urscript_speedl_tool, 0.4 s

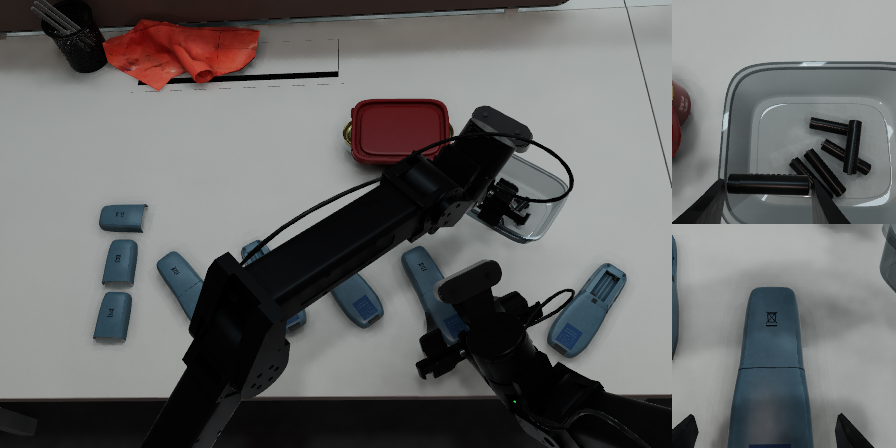R 95 829 271, -34 60 73, 91 -1 42, 66. L 142 797 447, 35 77 53, 80 5 -60, 42. Camera 882, -7 90 44, 100 8 0

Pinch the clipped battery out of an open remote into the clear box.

speedl(in_tool([0.001, 0.000, 0.000, 0.00, 0.00, 0.00]), a=5) # right
rq_move(62) # right
speedl(in_tool([0.006, 0.050, 0.104, 0.01, 0.26, -0.13]), a=5) # left
rq_move(146) # left
